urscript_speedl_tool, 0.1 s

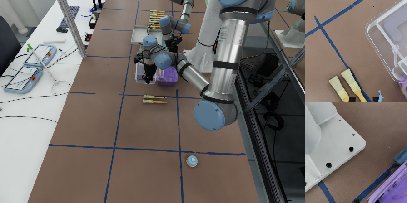R 198 952 1072, 32 90 -29, -66 0 -75, 22. L -3 855 741, 0 100 0, 58 0 81, 28. Camera 1009, 2 83 56, 100 -2 0

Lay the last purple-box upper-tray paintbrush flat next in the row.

speedl(in_tool([0.000, 0.000, 0.000, 0.00, 0.00, 0.00]), a=5) # right
rq_move(255) # right
speedl(in_tool([0.237, 0.146, 0.018, 0.00, 0.01, 1.19]), a=5) # left
rq_move(174) # left
